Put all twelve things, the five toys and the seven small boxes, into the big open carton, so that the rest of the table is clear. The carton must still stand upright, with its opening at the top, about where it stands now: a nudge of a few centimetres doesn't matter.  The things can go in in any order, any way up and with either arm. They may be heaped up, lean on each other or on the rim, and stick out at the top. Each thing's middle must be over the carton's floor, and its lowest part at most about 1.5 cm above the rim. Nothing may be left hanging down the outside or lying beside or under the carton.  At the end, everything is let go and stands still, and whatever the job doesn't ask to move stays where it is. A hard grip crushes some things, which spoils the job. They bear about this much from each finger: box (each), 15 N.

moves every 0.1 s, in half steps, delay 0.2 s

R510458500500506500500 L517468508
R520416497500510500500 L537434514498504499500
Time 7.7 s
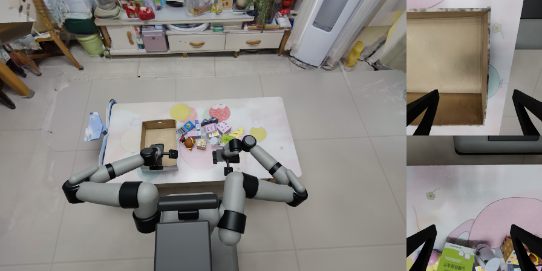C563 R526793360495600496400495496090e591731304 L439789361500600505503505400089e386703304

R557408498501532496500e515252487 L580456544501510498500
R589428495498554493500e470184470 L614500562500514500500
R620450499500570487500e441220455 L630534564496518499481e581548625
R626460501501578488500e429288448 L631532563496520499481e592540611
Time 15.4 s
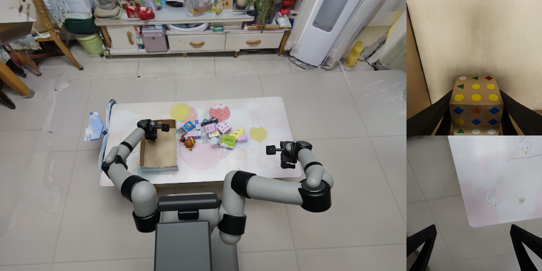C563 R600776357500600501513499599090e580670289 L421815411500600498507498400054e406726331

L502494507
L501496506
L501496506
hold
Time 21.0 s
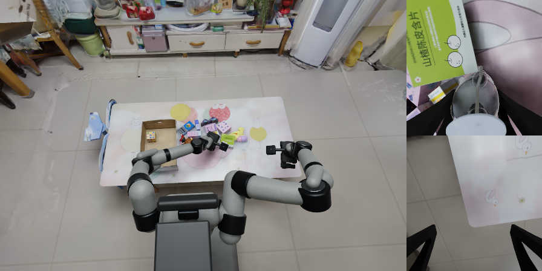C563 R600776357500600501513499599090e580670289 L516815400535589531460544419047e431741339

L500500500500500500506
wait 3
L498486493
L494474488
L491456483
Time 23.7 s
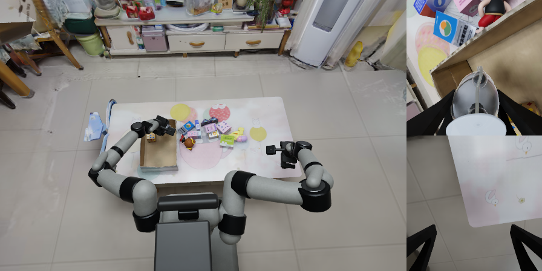C563 R600776357500600501513499599090e580670289 L446803416534589530459543419047e397724323

L505534504
L506524502
L503520502
L502512501
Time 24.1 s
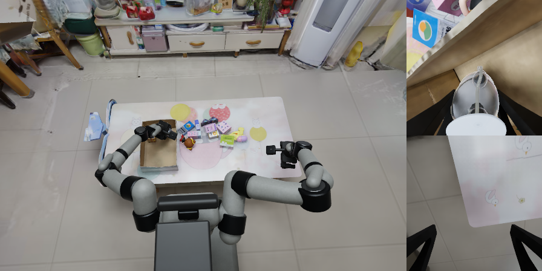C563 R600776357500600501513499599090e580670289 L446811416534589531459543420047e399730325

L502504501
L503498502501500498514
L500498503501500498514
L500498503501500498509
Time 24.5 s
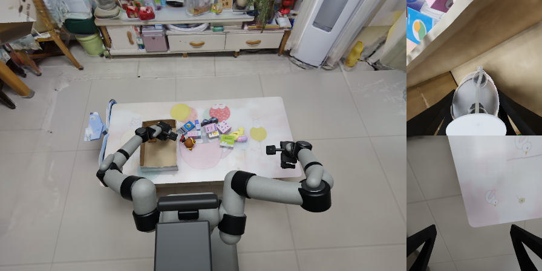C563 R600776357500600501513499599090e580670289 L446812416535589530459543419051e400731325

hold
hold
hold
hold
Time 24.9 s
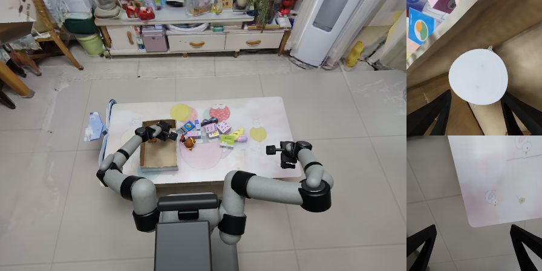C563 R600776357500600501513499599090e580670289 L446812416535589531460544420059e399731325

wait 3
R465502526500488500500 L489462481
R430504552503474500500 L478424460
R397508572505456504500 L447400441490484503500
R395512571503448502500 L420398434484470505500
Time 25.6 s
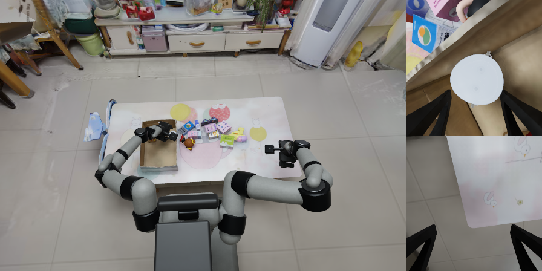C563 R596776360500600501508499600090e581671290 L447808413537588530460544420059e397728323

R397512572503442500500 L408416417478462506500
R395512568504438501500 L403434406474456505500
R403514561504438501500 L396450402471448505500
R407516559503438500500 L396456402470444507500
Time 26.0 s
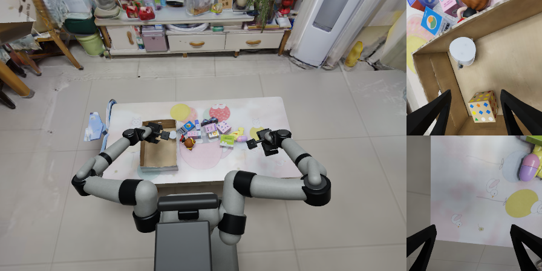C563 R575777376500600505470495595090e587683296 L435790399531591527478534409059e387709309

R412516559503438500500 L397466401471442508500
R415518558504440501500 L399472402473442509500
R411516560506440502500 L397478401474442511500
R402504569509438502500e447602585 L398480399476440509500
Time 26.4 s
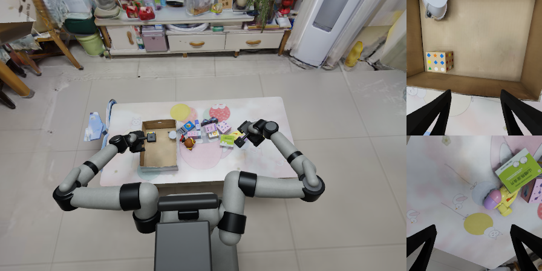C563 R556779390500600507426495567090e591711306 L412782377517597516520512403059e385693292

R401484580513438500500e435540598 L401482396480442510500
R411470586515438497500 L400482398481446511500
R407480585514438495500 L403482403486454512500
R395494578509438495500 L408482407490460510500
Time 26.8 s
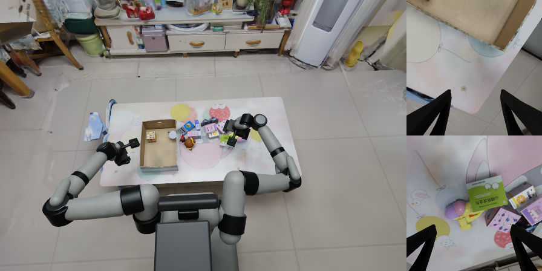C563 R538782402497599510404494528090e580731323 L392779357506600505557501418059e387685280

R388506580509440495500e377482605 L429486425492472507500
R386510586512442494500e350480600 L447488444496482505500
R398532570510450497500 L473492469498490503500
R405558551504460501500 L491498485
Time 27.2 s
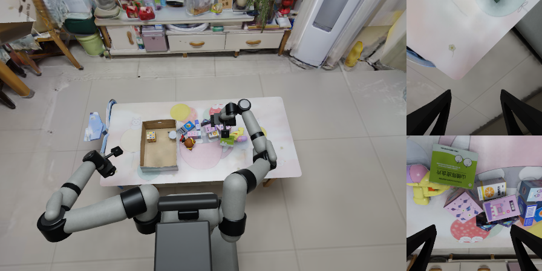C563 R521787418499599514401501485090e559733341 L378776343500600501572501430059e389680271

R437562523499476502500 L498498496
R472560514498486499500e459492511 L499498494
R484534505500492500500 L499498494
R494506501 L500498497
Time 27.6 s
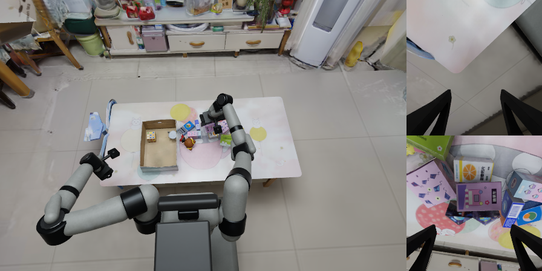C563 R510797424497599516405502469090e542734348 L376776341500600501573501431059e390679269

R504488508
R508492506
R509494505
R508494503
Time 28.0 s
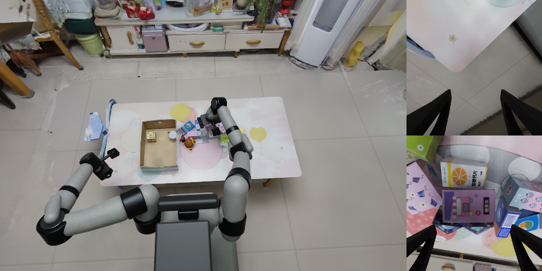C563 R507800424495599515406501467090e540734349 L376776341499600501573501432059e390679269

R506496502
R506498502
hold
hold
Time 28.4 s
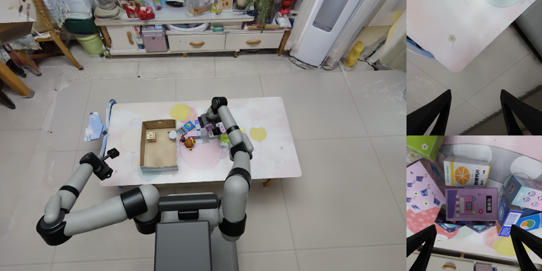C563 R508799424496599516406501467090e540733349 L376776341499600501573501432059e390679269

hold
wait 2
R502522501
R502540504
R497544500
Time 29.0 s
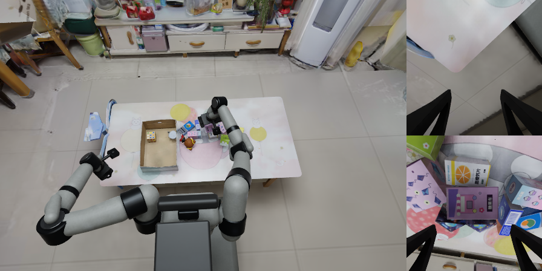C563 R509799425496599516405502468090e540733349 L376776341499600500573501432059e390679269

R488536499e485480506
R486524499500498503495e485474506
R489512501500500503495
R490504507502500504495
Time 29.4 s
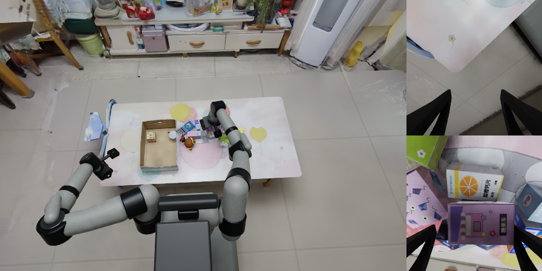C563 R511808424498599515405503468089e538732349 L376776341499600500573501432059e390679269

R486506502500498503495
R488504499499498502495e486482505
R490502500500498503495e489482504
R488494503500498503495
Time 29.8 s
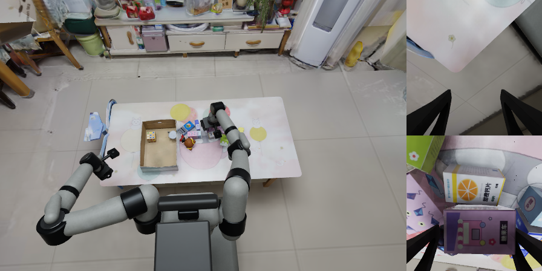C563 R511810425497599515405502468080e537730350 L376776341499600500573501432059e390679269

R488494503500498503495
R490498500502500501495
R490500500502500501495
hold
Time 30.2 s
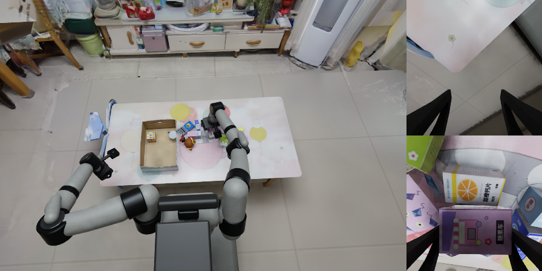C563 R510810425496599515405501468072e536727350 L376776341499600500573501432059e390679269

R504504498
R501502498
hold
R500500500500500500495
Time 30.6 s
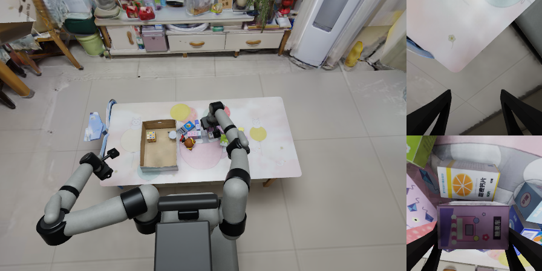C563 R509809425496599516405501468068e536727350 L376776341499600500573501432059e390679269

R500500500500500500495
R500500500500500500495
R500500500500500500508
hold
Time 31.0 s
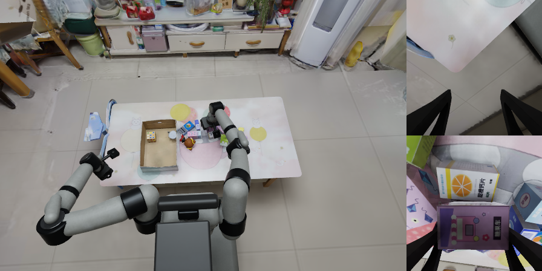C563 R509809425496599516405501468068e536727350 L376776341499600500573501432059e390679269

hold
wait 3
R500484500
R500468500
R500452497
